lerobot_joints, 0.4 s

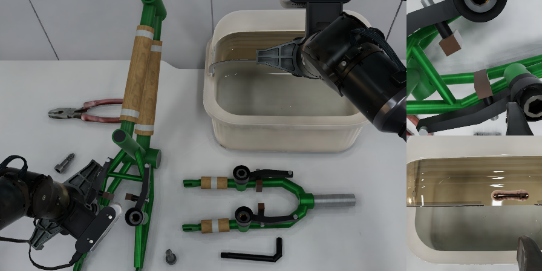R joints 32 106 -102 -29 57 42, 468 -129 319, 64 -1 -76, -2 -100 -1, 12. L joints -11 91 -41 3 25 114, 302 255 119, 31 -5 -95, -76 59 -28, 35. Camera -13 -8 852, 54 6 -84, 3 -100 -5
{"right_j1.pos": 32.0, "right_j2.pos": 106.2, "right_j3.pos": -102.3, "right_j4.pos": -28.6, "right_j5.pos": 56.9, "right_j6.pos": 41.5, "right_grip.pos": 12, "left_j1.pos": -10.7, "left_j2.pos": 90.7, "left_j3.pos": -40.7, "left_j4.pos": 2.9, "left_j5.pos": 25.1, "left_j6.pos": 113.8, "left_grip.pos": 36}

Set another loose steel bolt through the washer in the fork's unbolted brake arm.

{"right_j1.pos": 32.0, "right_j2.pos": 106.2, "right_j3.pos": -102.3, "right_j4.pos": -28.6, "right_j5.pos": 56.9, "right_j6.pos": 41.5, "right_grip.pos": 12, "left_j1.pos": -10.7, "left_j2.pos": 89.8, "left_j3.pos": -40.7, "left_j4.pos": 2.7, "left_j5.pos": 25.4, "left_j6.pos": 113.8, "left_grip.pos": 36}
